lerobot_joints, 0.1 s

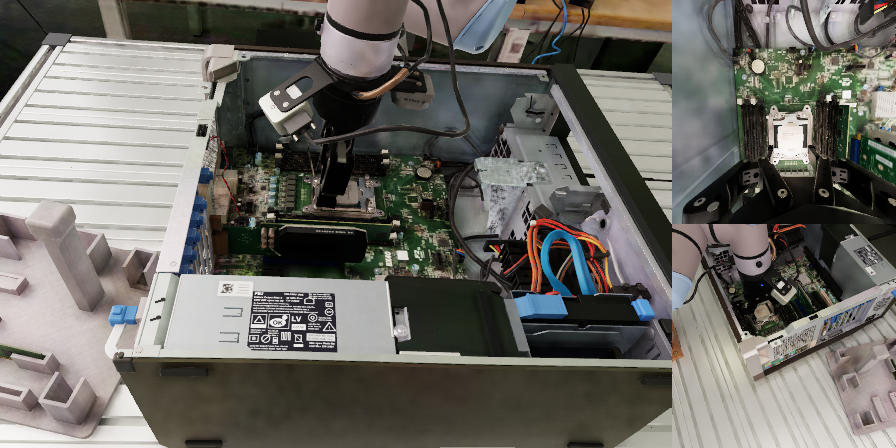R joints 58 -100 146 -140 -94 59, 326 -73 42, 0 -12 -99, 100 -1 0, 59. Camera 810 -105 492, -67 7 -73, 2 100 8
{"j1.pos": 57.9, "j2.pos": -100.4, "j3.pos": 146.0, "j4.pos": -139.9, "j5.pos": -94.2, "j6.pos": 58.8, "grip.pos": 67}

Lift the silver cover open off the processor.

{"j1.pos": 54.6, "j2.pos": -101.2, "j3.pos": 145.9, "j4.pos": -137.4, "j5.pos": -89.7, "j6.pos": 55.6, "grip.pos": 75}
